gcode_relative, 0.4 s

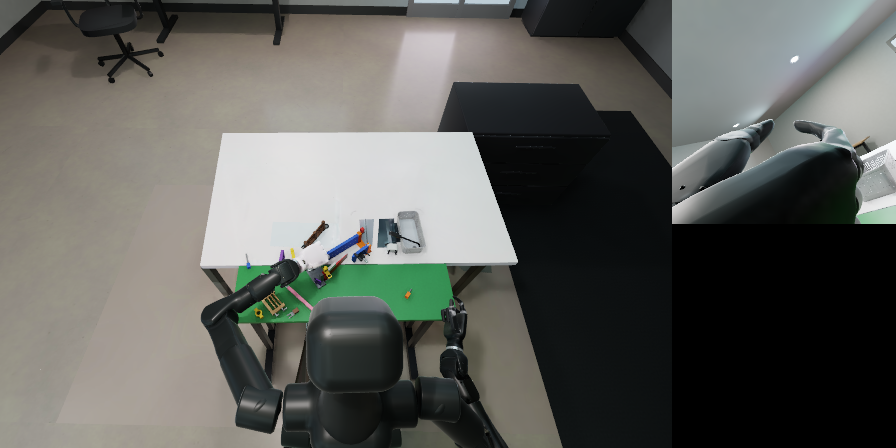R 315 -381 173, 75 25 61, 59 -66 -46, 19, tips 2 92 166, 2 132 184, -10 96 122, -27 101 119, -48 106 117. L 500 73 137, 43 2 -90, 38 -91 16, 22, tips -4 103 163, -3 146 172, 7 110 114, 24 113 115, 42 111 114. Camera -88 40 1249, 56 -3 -83, -4 -100 1

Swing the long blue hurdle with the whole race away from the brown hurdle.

T1 G91 G1 X0.0 Y0.0 Z0.0 A0.0 B0.0 C0.0 S23.0
T2 G91 G1 X-3.0 Y-5.7 Z-5.2 A0.1 B5.9 C1.4 S27.6
